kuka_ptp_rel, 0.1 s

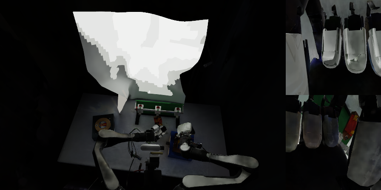R joints -23 -35 16 -82 -65 13, 312 -256 174, 3 14 -99, -99 10 -1, 22, tips 44 96 68, 47 48 74, 26 76 7, 41 75 -7, 54 72 -21. L joints 23 -97 67 -144 -63 26, 446 -96 77, 98 -14 -12, -10 13 -99, 0, tips 46 -83 63, 44 -57 65, 25 -71 7, 30 -78 -17, 50 -69 -22. Camera -93 22 1288, 56 0 -83, -2 -100 -2

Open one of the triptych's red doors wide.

R: GRIP(27.4)
L: PTP_REL {A1 -0.24, A2 -1.01, A3 0.88, A4 -0.08, A5 -0.24, A6 0.04}
